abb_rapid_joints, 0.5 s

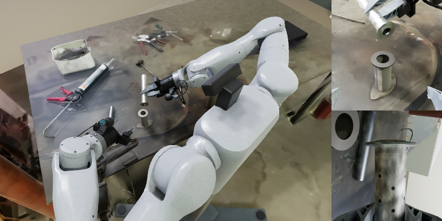R joints 6 -26 -33 -126 -20 10 0, 413 -18 154, 56 73 -39, 10 41 91, 23. L joints 126 -15 -115 -123 -51 18 -47, 329 151 167, 30 -81 -50, -94 -34 0, 75. Camera -96 340 840, 44 -42 -80, -69 -72 0
T_ROB_R: MoveAbsJ [6.2,-25.9,-33.2,-125.5,-20.0,10.3,0.4], vmax, fine, tool0;
T_ROB_R: g_MoveTo 22.6;
T_ROB_L: MoveAbsJ [126.5,-15.4,-115.3,-123.0,-51.2,17.6,-47.4], vmax, fine, tool0;
T_ROB_L: g_MoveTo 75.0;

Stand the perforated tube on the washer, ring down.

T_ROB_R: MoveAbsJ [8.8,-32.6,-43.8,-130.5,-69.3,28.9,9.6], vmax, fine, tool0;
T_ROB_R: g_MoveTo 10.7;
T_ROB_L: g_MoveTo 74.5;
